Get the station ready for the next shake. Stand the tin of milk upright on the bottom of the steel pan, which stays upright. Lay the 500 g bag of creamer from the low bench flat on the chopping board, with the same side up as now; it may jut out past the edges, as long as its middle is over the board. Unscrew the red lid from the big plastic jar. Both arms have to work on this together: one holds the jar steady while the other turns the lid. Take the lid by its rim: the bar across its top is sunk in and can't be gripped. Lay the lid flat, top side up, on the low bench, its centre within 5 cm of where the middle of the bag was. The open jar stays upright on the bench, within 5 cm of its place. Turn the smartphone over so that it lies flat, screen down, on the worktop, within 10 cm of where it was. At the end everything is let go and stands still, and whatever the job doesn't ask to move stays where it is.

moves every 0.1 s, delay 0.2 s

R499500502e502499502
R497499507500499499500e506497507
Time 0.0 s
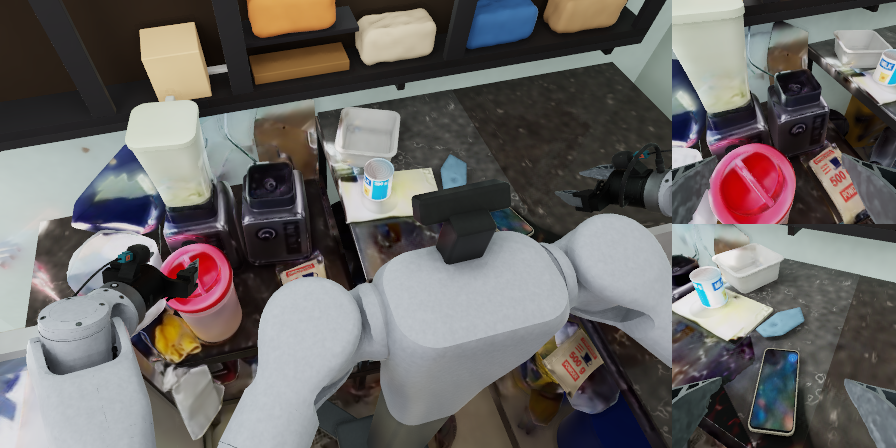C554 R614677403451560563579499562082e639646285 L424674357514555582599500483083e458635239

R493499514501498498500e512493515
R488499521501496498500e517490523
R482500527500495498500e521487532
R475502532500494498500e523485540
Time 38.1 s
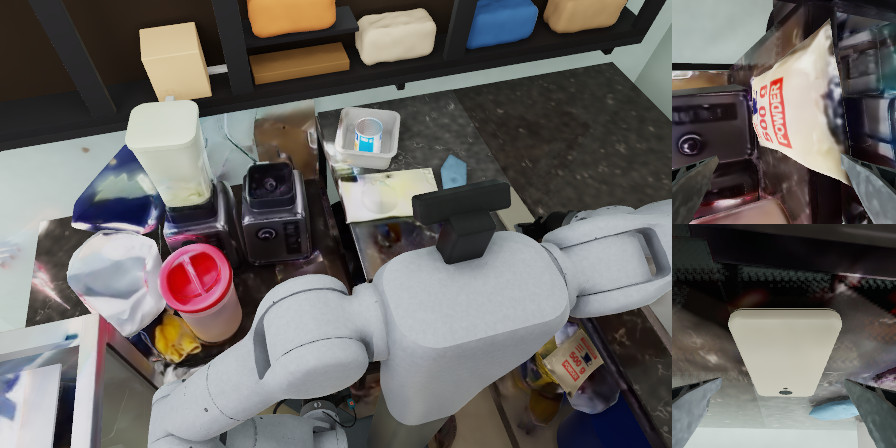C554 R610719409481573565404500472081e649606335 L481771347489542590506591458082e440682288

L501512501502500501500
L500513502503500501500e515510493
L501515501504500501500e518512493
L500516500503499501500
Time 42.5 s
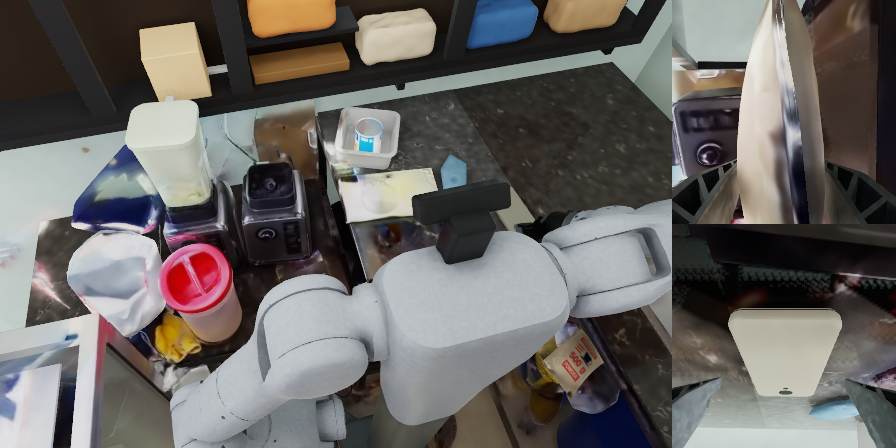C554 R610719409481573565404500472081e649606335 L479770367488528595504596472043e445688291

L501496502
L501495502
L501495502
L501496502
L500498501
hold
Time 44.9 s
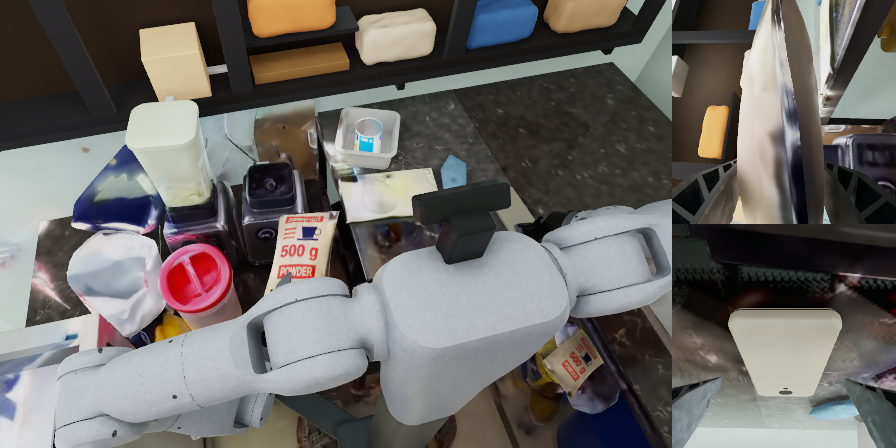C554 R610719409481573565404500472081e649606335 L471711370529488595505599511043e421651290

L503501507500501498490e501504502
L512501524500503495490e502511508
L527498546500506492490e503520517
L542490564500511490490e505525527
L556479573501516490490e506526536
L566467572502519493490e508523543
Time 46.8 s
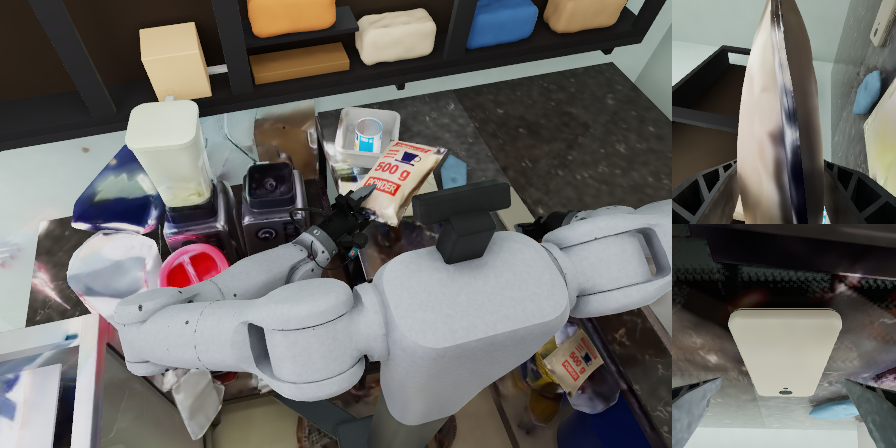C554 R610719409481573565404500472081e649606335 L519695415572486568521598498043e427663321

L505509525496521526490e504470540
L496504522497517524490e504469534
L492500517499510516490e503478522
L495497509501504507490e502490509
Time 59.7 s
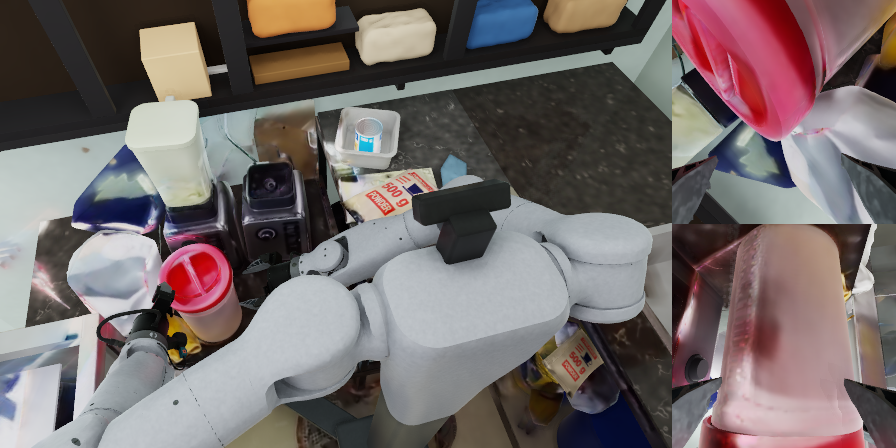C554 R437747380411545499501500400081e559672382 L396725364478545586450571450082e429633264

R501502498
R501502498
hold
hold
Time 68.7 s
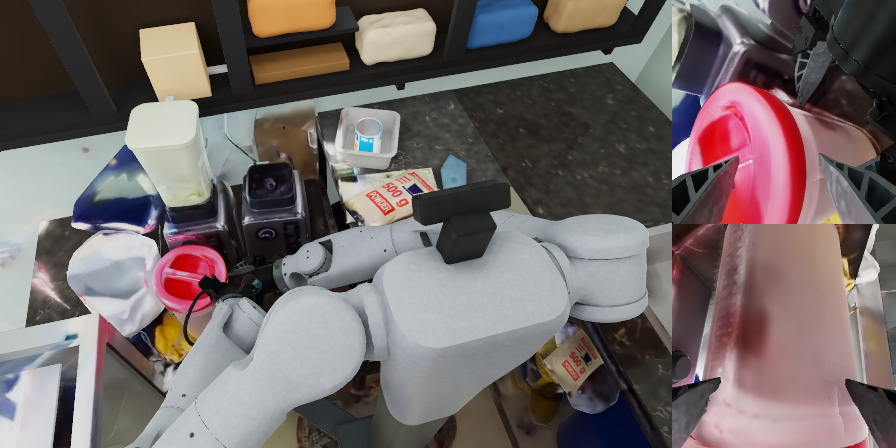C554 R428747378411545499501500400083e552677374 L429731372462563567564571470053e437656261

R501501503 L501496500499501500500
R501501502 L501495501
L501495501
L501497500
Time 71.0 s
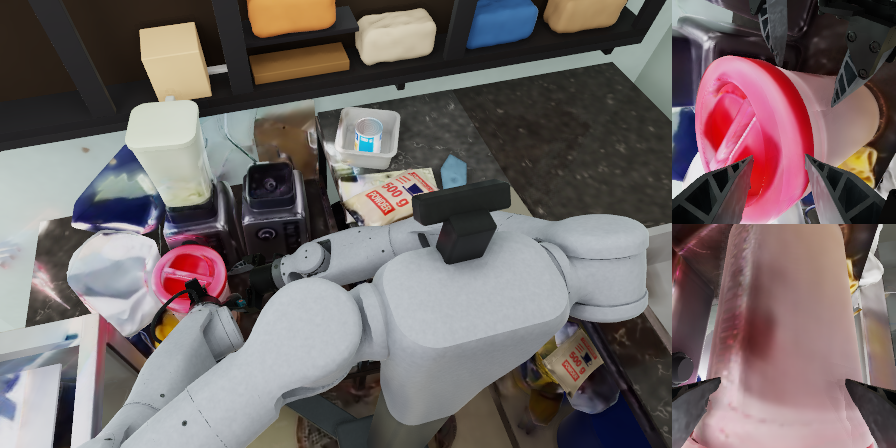C554 R428748379411546499501500400083e551677373 L421729363468570564535571439034e433638259

L486501494497507508500
L486500495497509509500
L486501495497508508500
L486501496498508508500
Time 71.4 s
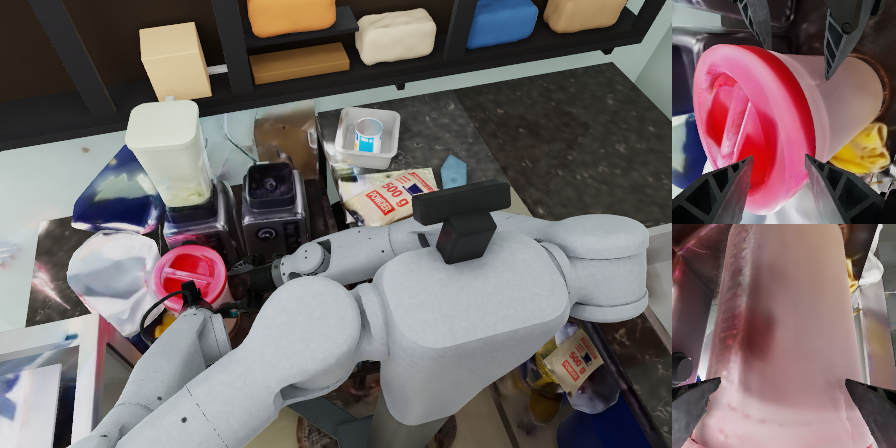C554 R428748379411546499501500400083e551677373 L416729362468570565519571432034e433635259

L486501497499508509500
L486501498500508508500
L488501500500508507500
L488501500500506508500
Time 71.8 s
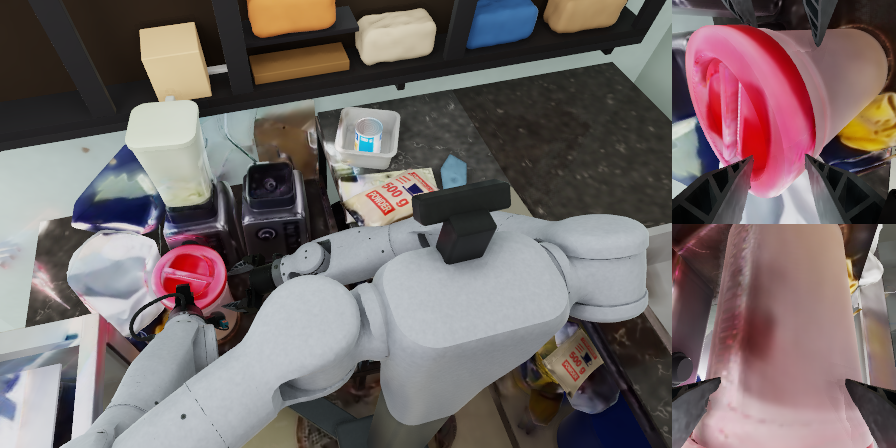C554 R428748379411546499501500400083e551677373 L411729361468567567502571430034e432633259

Re502504497 L490502501500506507500
Re502505497 L491502501500506506500
L494502500500503503500
L495502501500503503500
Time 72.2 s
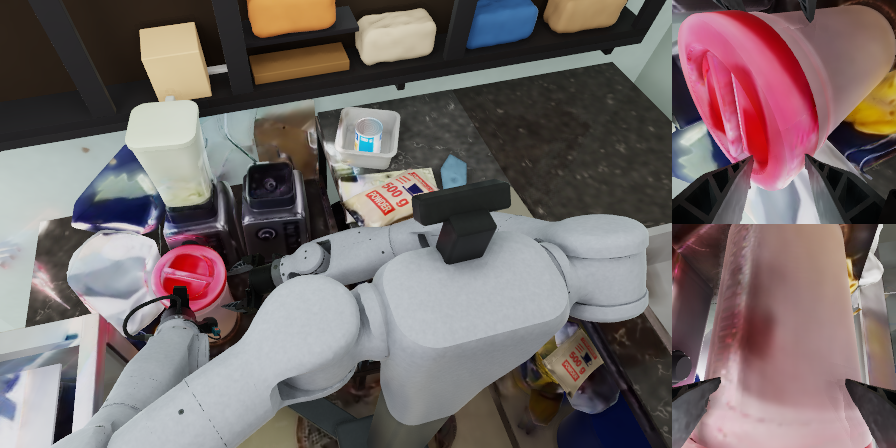C554 R427748379411545499501500400083e551678373 L407729361468563571488571431034e431632261

L495502503501504503500
L495503502501504504500
L495503502501503504500
L495503502501503503500
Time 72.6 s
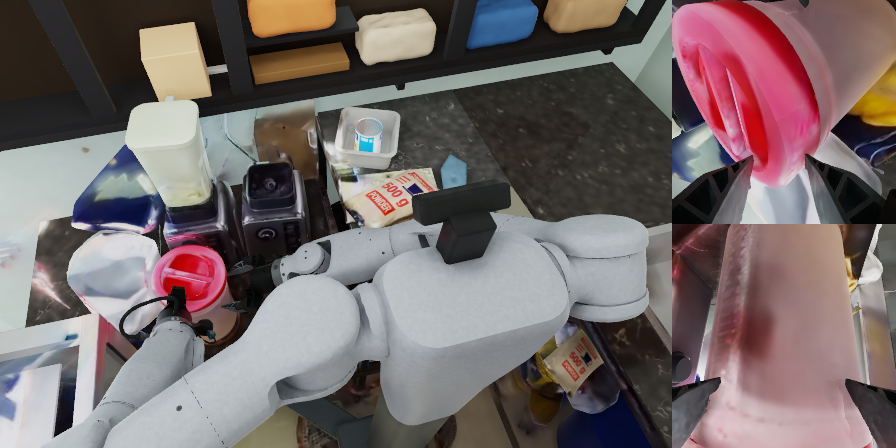C554 R427748379411545499501500400083e551678372 L405729362469561573481571432034e430632262

L495502502500503503500
L496502502500503503500
L497501503501503502500
L497502501
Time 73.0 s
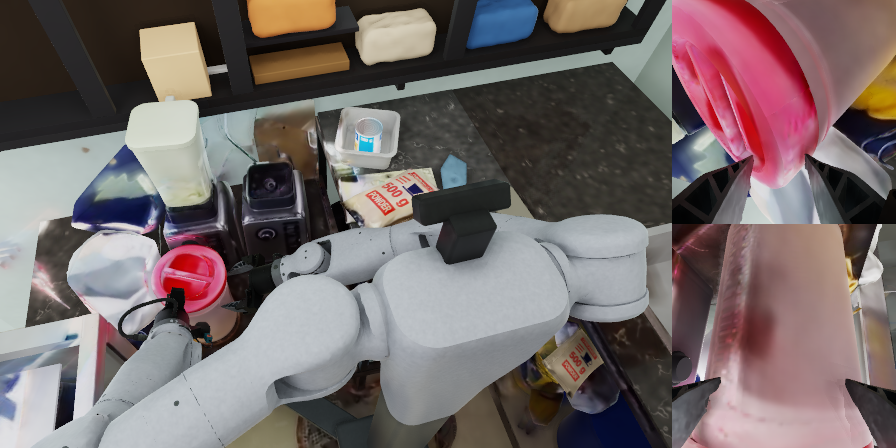C554 R427748379411545499501500400083e551678372 L404730363470559575475571434034e429633264

L498502500
L500503499
L500503499
L499503498
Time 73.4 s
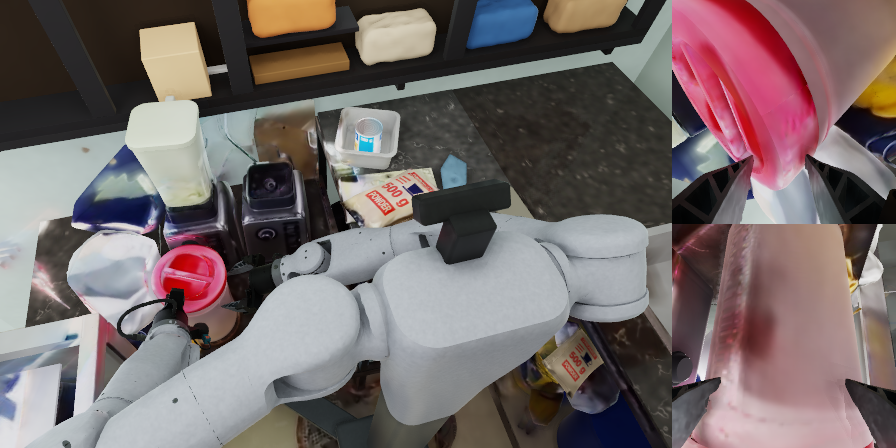C554 R427748379411545499501500400083e552678372 L403730364470558576473571435034e429633265

L498503498
L499504498
L499503499
L500504498
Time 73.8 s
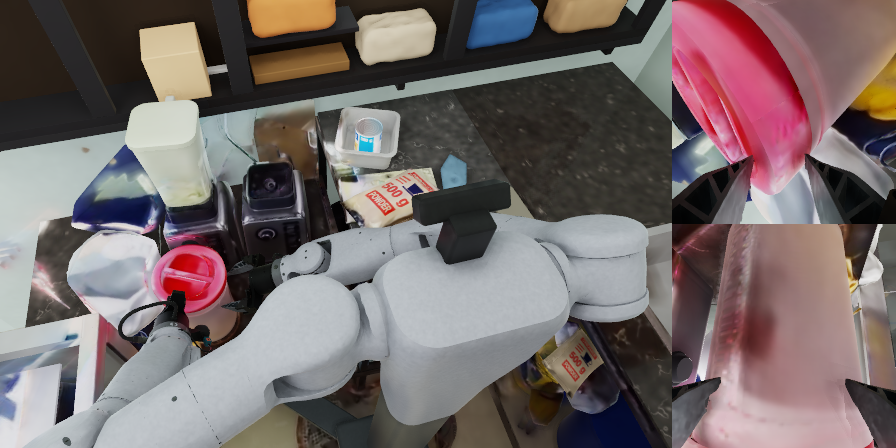C554 R427748379411546499501500400083e552678372 L403732363471558576473571435034e428633265

L500504498
L500503498
L500503498
L500503498
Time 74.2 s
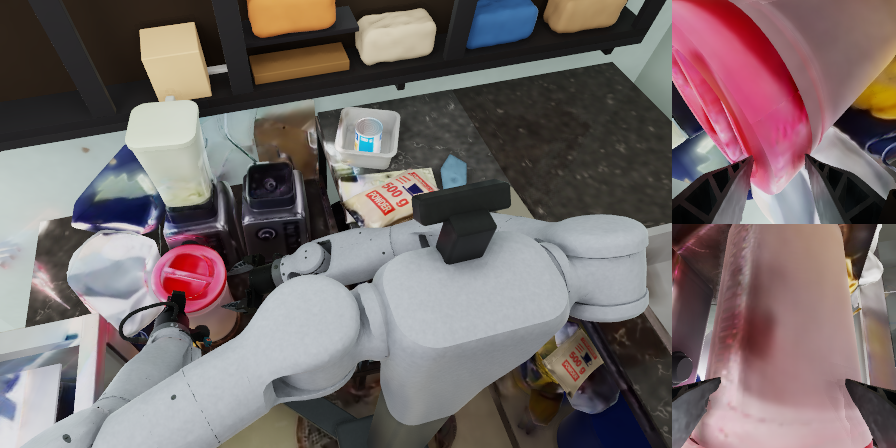C554 R427748379411546499501500400083e552678372 L403732363470557576473572436034e428633266

L500503498
L500503498
L500503498
L500503498
L500503498
L500503498
L500503498
L500503498
L500503498
L502504497498498498500
R499500500 L504505496497495495500
L507505495497493494500
L510505495497494493500
L512505495497494492500
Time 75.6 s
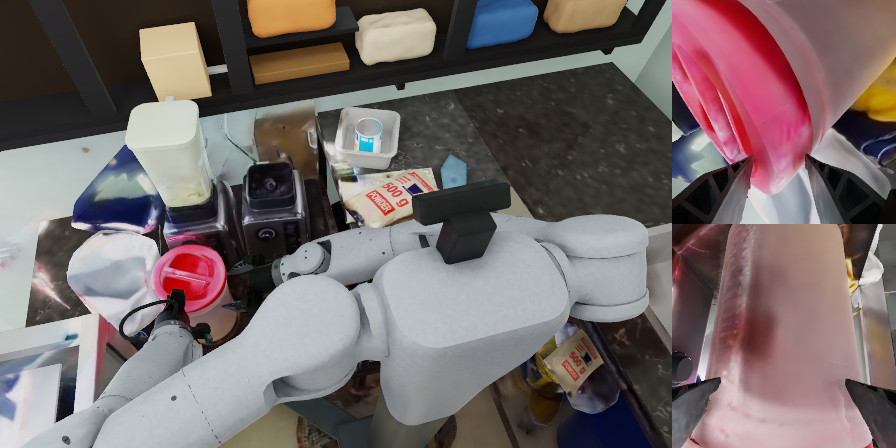C554 R427748379411546499501500400083e551678372 L403732363468559574478572434034e428633265

L514505495497494492500
L515505495498494492500
L515505496498495492500
R499499500 L515505496498495492500
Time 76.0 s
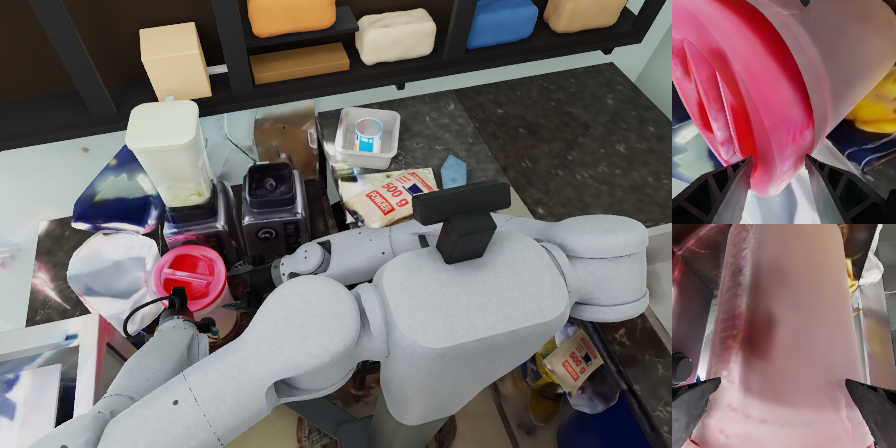C554 R427748379411546499501500400083e551678372 L406732363466563570491572431035e429634264

L515505497499495492500
L515505498499494492500
L516505498499494492500
L517505498500495492500
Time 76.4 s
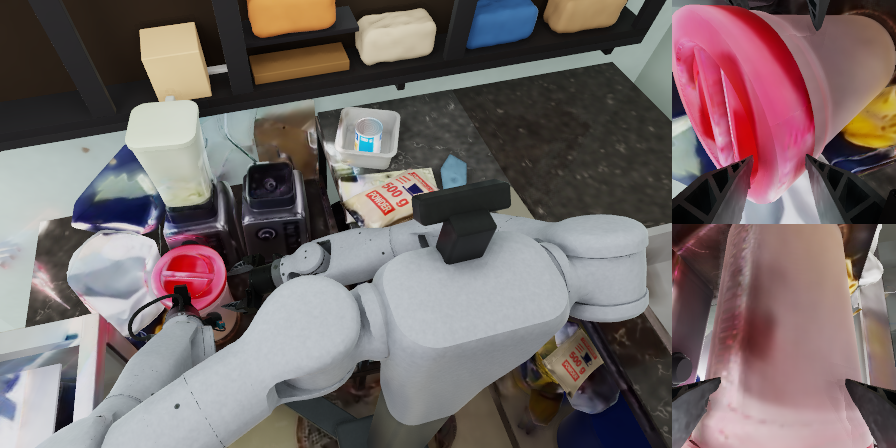C554 R427748379411546499501500400083e551678372 L408732362466566567503572430035e429634263

L516506499500495491500
R499499500 L516506499500495491500
L517506499500495492500
L518506500501495492500
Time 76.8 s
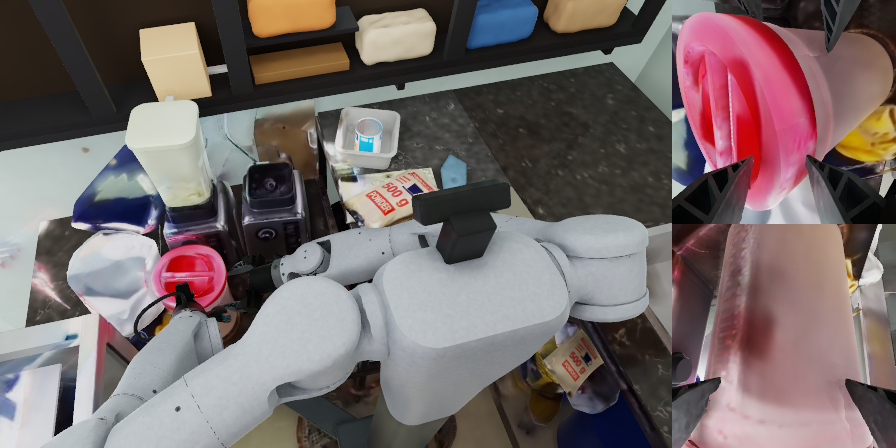C554 R427748379411546499501500400083e551678372 L411732363465568565516572433035e430636263

L517506500501496492500
L516506500500498493500
L515506500500498494500
R500500500 L500500500500500500500
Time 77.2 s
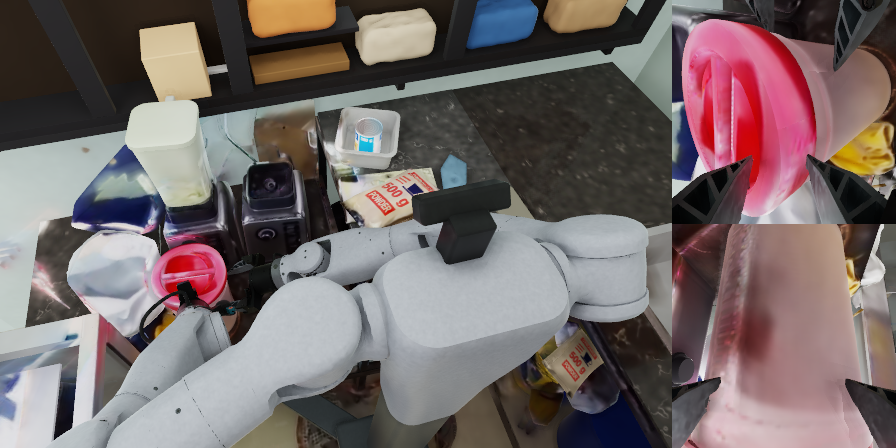C554 R427748380411546500500500400083e551678372 L414732364465569564526572436035e430637263

L500500500500500500500
L495501496
L495501496
L495501497
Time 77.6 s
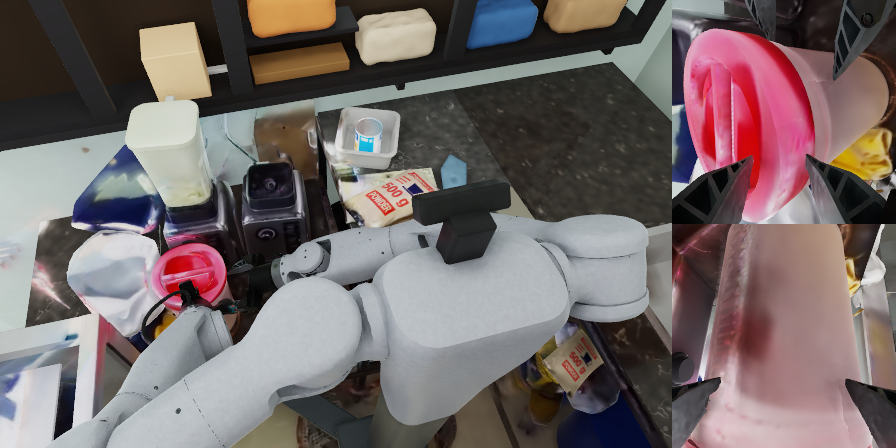C554 R427748380411546500501500400083e551678372 L415732364466569564528572437035e430637263

L497501498
L497501498
L498500498
L499499499
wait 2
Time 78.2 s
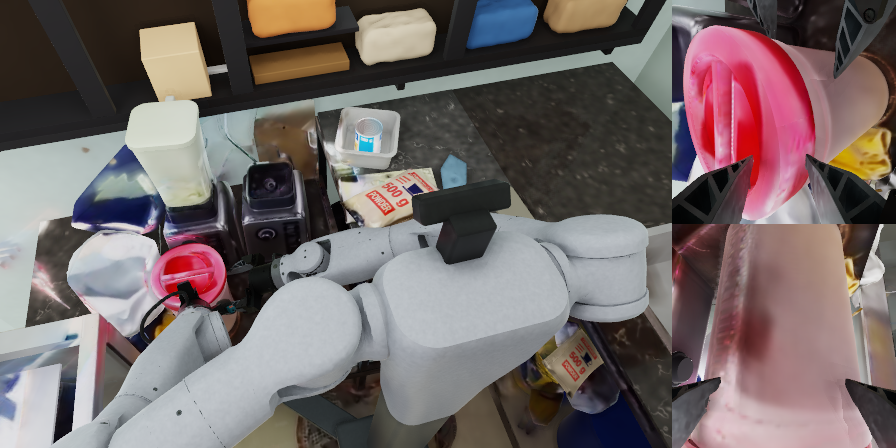C554 R427748379411546499501500400083e551678372 L414732364466569564529572437035e430637263

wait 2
L502501500499501500500
L504503500499503500500
R499500500 L505504501499503500500
L506505500498504500500
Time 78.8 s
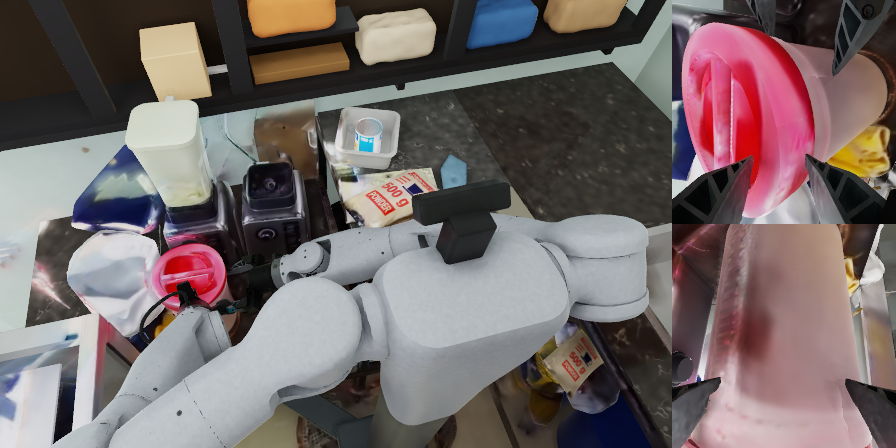C554 R427748380411546499501500400083e551678372 L414732363466569563528572436035e430637263

L508505501499501498500
L509505501500498495500
L511505501501496494500
L513505501501496494500
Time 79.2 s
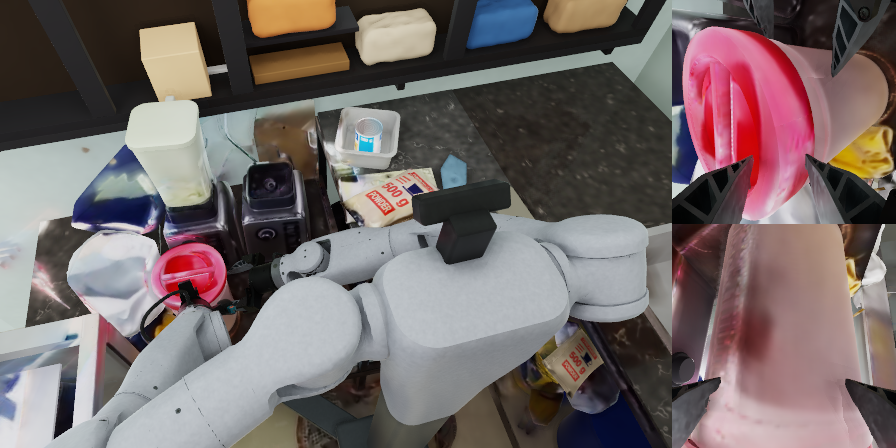C554 R427748380411546500500500400083e551678372 L415732364466569564527572436035e430637263

L513505502501497494500
L513505502501497494500
L513505502501497494500
R499500498 L513504502502497494500
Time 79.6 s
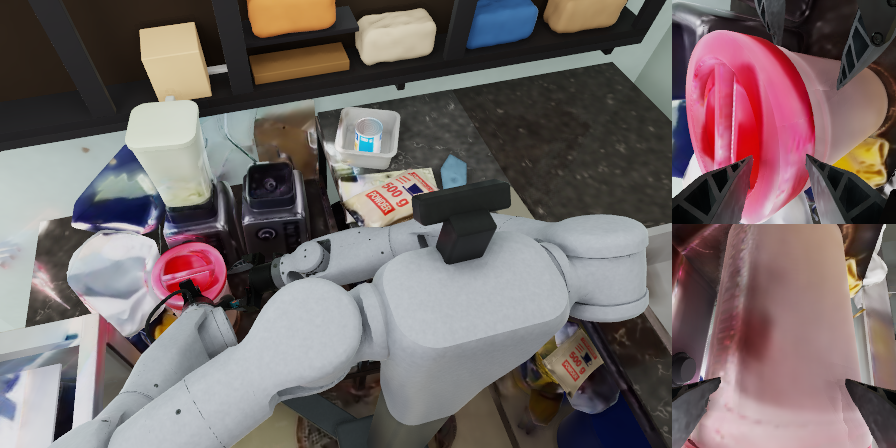C554 R427748380411546500500500400083e551678372 L416732365466569563535572441035e430639264

R499500498 L513504502502497494500
R499500498 L512505502502496494500
R499500498 L510505502502496494500
R500500498 L510505502502496494500
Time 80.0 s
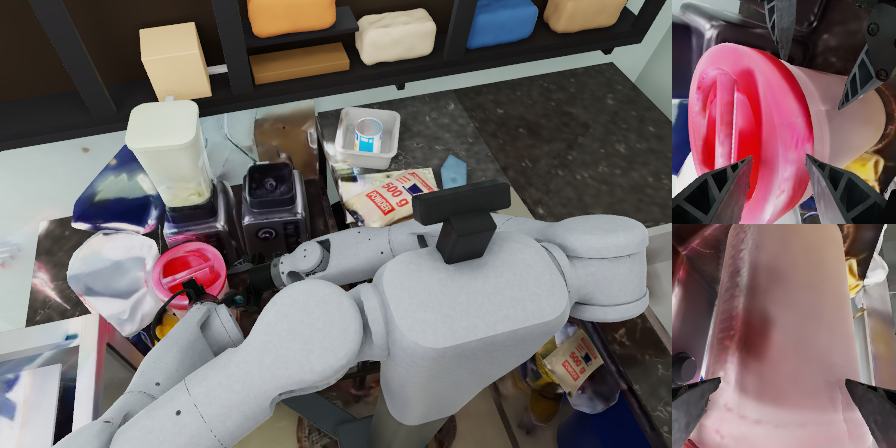C554 R427748380411546500500500400083e551678372 L419732367466569564543572446035e430641264

R500500498 L509505501502496495500
R500500498 L508505501502496496500
L506504500501497496500
L505504498499499497500
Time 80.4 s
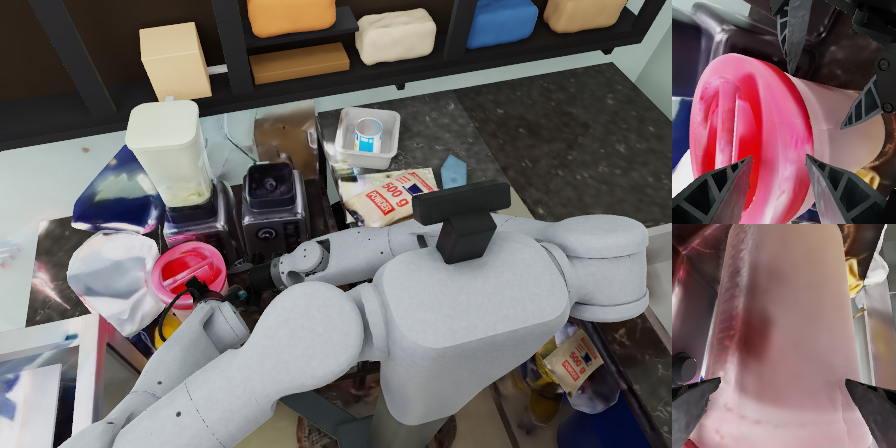C554 R427748381411546500500500400083e551678372 L421732368466567566550572452035e430643264

L504505497
L503503497499500499519
L503501496498501499519
L502499497499501500512
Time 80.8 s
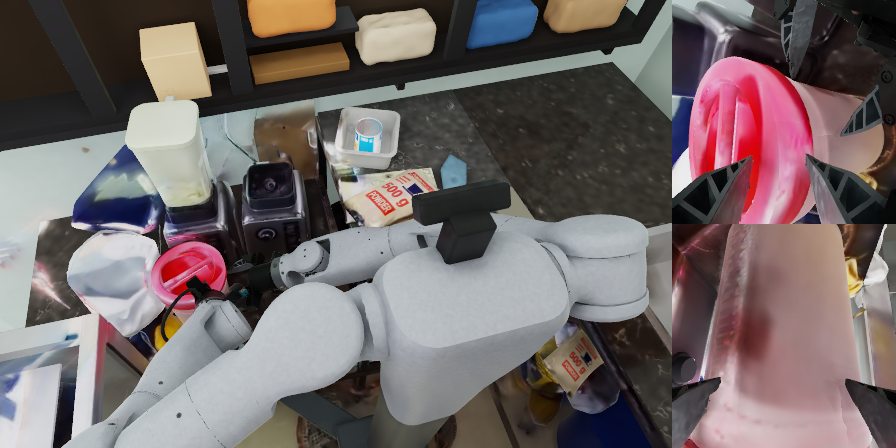C554 R427748380411546500500500400083e551678372 L422732369466567565552572453039e430644264

R501501503 L501495501
R501501504e503504498 L501495501500501501500
R501501504e503504497 L500494501
R501501504 L500495500
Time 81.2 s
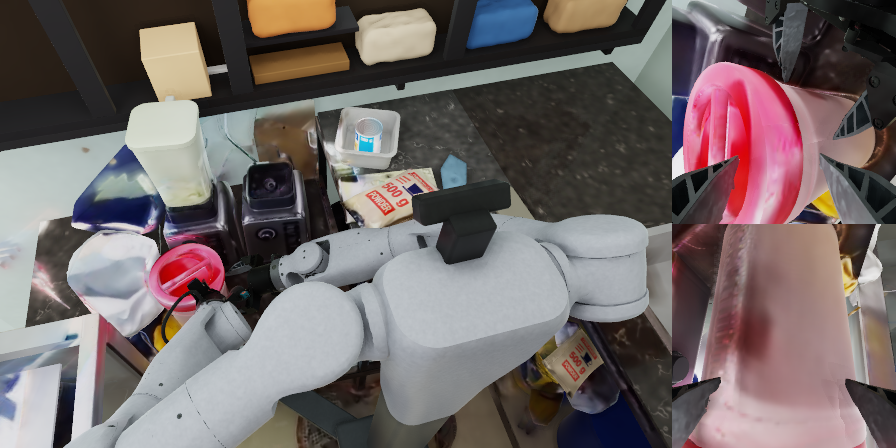C554 R426748379411545499502500400083e551678372 L423732367467569564552570451054e430643263

R501501503 L500495500500501500500
R501501503 L500495500
R501501502 L500495501500501501500
R501500502 L501495501
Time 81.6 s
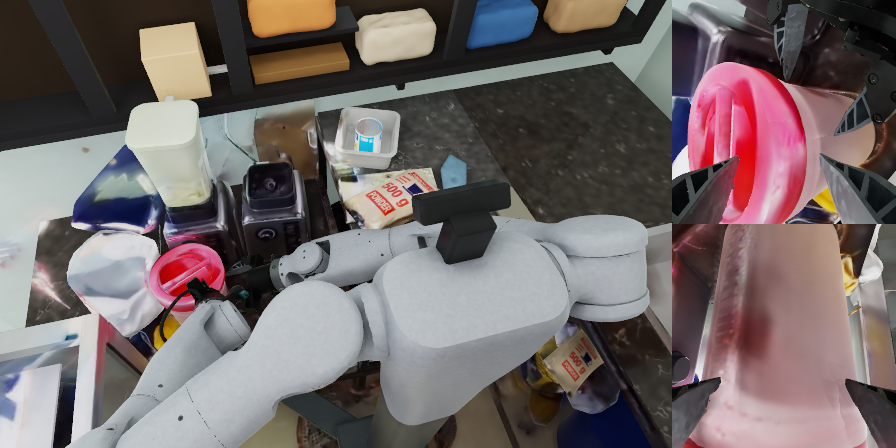C554 R426748379411545499501500400083e551679371 L423731367467569564551570450054e431642262

L501496501500501501500
L500497501
hold
L500498501
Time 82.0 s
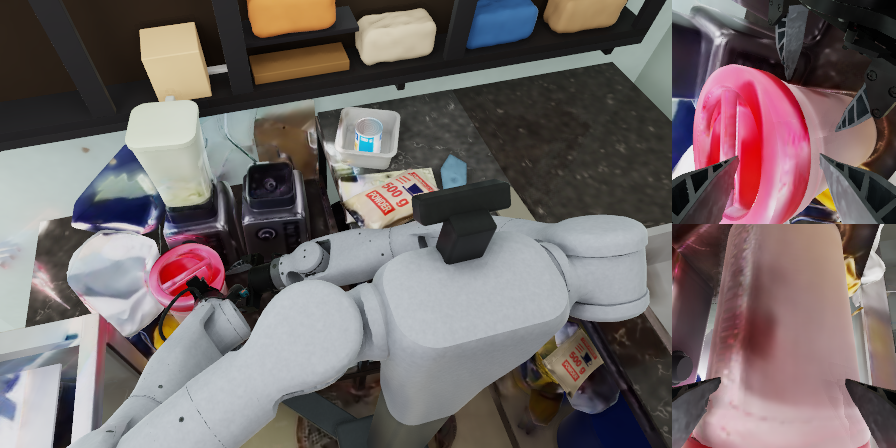C554 R427748380411545499501500400083e551679371 L423730367467569564550570449054e431641262

L501498502
L501499502
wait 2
L497502497503502507500
L493505492506503513500
L496509490503501508500
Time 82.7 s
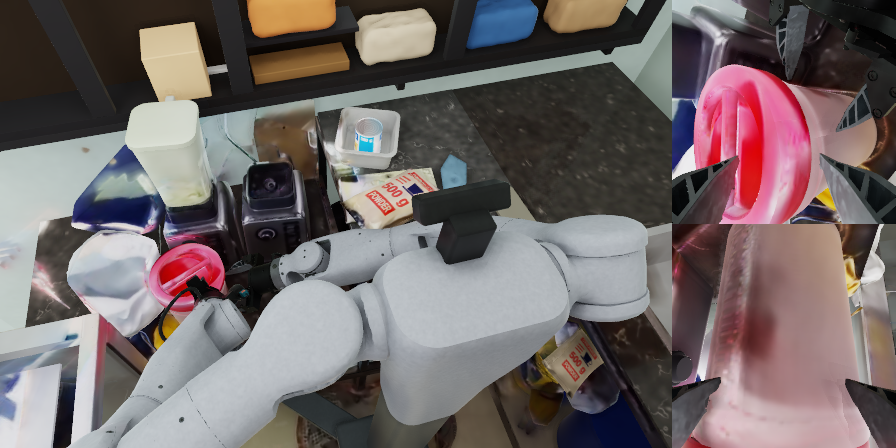C554 R427748379411546499501500400083e551679371 L423729367466567565548572450054e431641262

L497509490503501509500
L493506492506502514500
L496509490503502509500
L494507492502503507500
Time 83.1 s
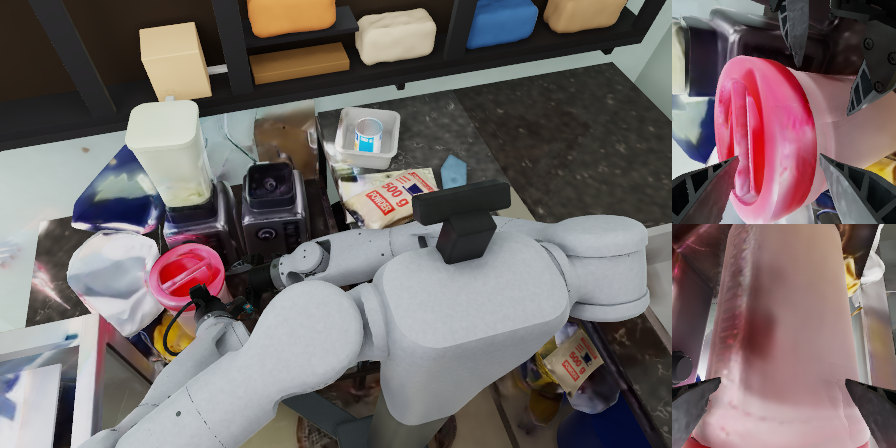C554 R427748379411546499501500400083e551679371 L420730364457555572533583456054e431643262

L490504493503504510500
L490506491501504509500
L489504494500505506500
L487502496499506505500
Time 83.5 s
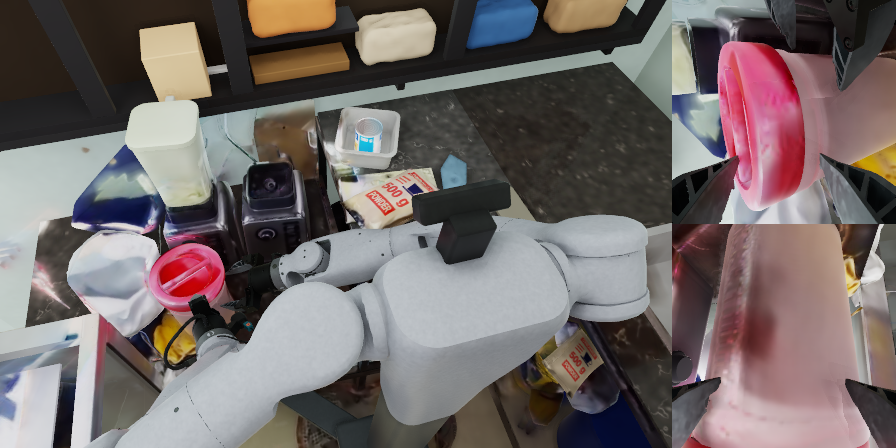C554 R427748379411546499501500400083e551679371 L418732361454546576519589458054e431644262

L484501495498506506500
L485501495498507506500
L490501496499505504500
L489501497499504504500
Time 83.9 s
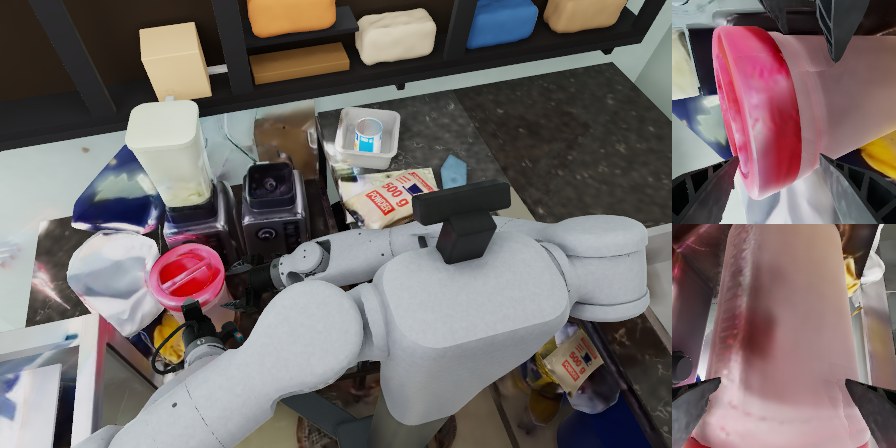C554 R427748379411546499501500400083e551679371 L413732360457543579509589456054e430642263

L487501499500506505500
L484501500500507506500
L484501499499506506500
L489500500499504505500
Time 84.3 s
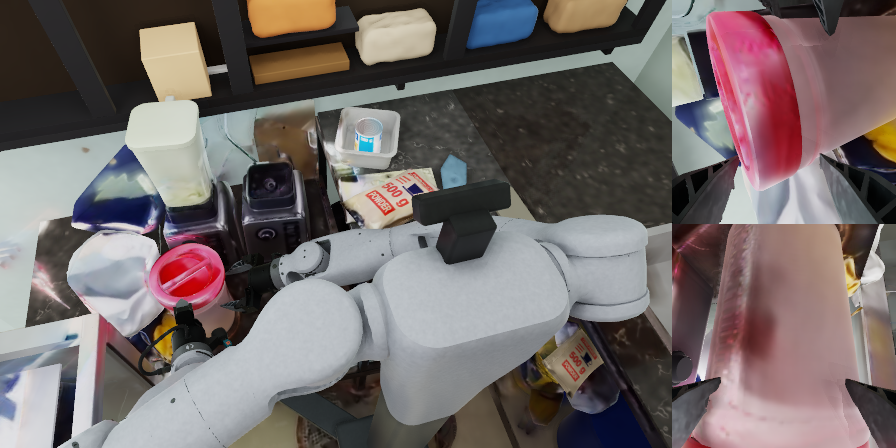C554 R427748379411546499501500400083e551679371 L408733360461541583499590456054e429640264

L490501501500504504500
L490501503501505504500
L488501503501505504500
L490501503501505504500
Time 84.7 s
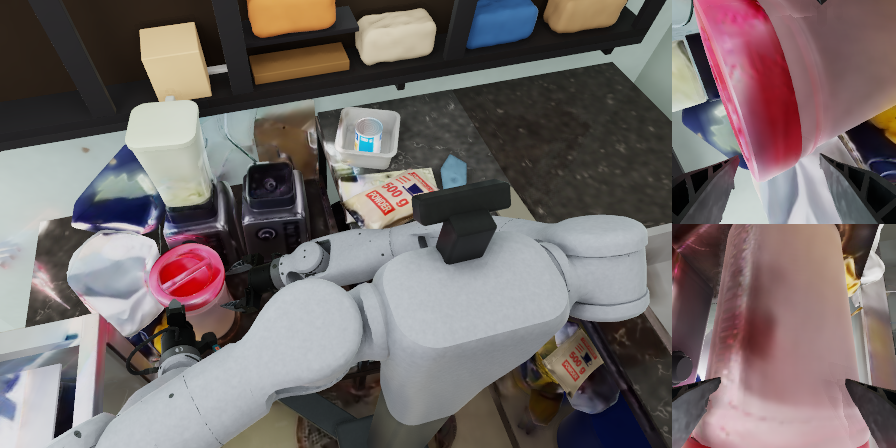C554 R427748379411546499501500400083e551679371 L404733360464538585491589456054e428640266

L491501503501504504500
L492501502501504503500
L494500502501503502500
L494501502500502502500
